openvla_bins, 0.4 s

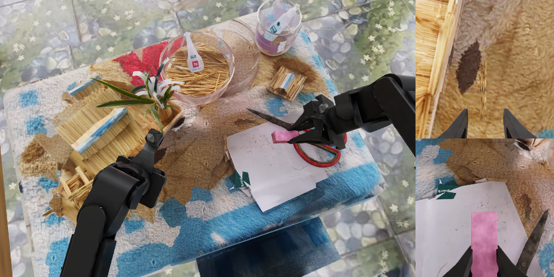R 175 -5 809, -77 31 55, -13 -93 34, 19. L -118 78 820, 20 -3 98, 89 42 -16, 32. Camera 820, -1 -35 -94

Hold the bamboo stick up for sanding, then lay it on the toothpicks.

129 128 128 128 128 128 0 128 128 128 128 128 128 84
